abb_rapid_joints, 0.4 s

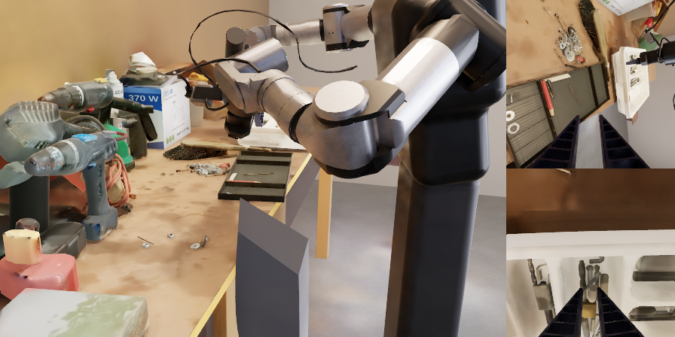R joints -46 -75 36 -58 -83 86 -90, 353 -534 30, 0 -1 -100, -15 -99 1, 19. L joints -50 48 -36 -111 87 56 44, 375 -55 164, 15 -82 -56, -22 -58 79, 25. Camera 289 1148 459, 5 -95 -31, -100 -5 0
T_ROB_R: MoveAbsJ [-45.7,-75.4,35.8,-58.2,-83.3,85.7,-90.4], vmax, fine, tool0;
T_ROB_R: g_MoveTo 18.7;
T_ROB_L: MoveAbsJ [-50.3,47.5,-35.5,-110.5,86.8,55.7,43.6], vmax, fine, tool0;
T_ROB_L: g_MoveTo 25.3;

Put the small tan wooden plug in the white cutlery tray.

T_ROB_R: MoveAbsJ [-49.8,-80.9,34.0,-61.9,-85.7,93.5,-88.8], vmax, fine, tool0;
T_ROB_R: g_MoveTo 20.4;
T_ROB_L: g_MoveTo 25.7;
